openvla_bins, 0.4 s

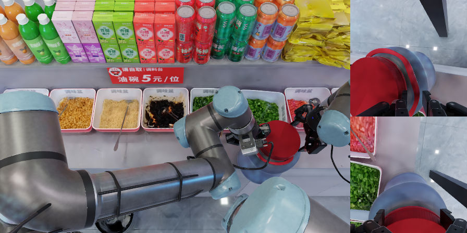R 401 71 930, -17 47 87, 10 88 -46, 88. L 251 83 914, 40 39 83, -91 27 31, 27. Camera 1117, 0 -46 -89

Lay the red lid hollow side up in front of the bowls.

128 126 128 128 125 121 255 129 131 127 128 124 121 79
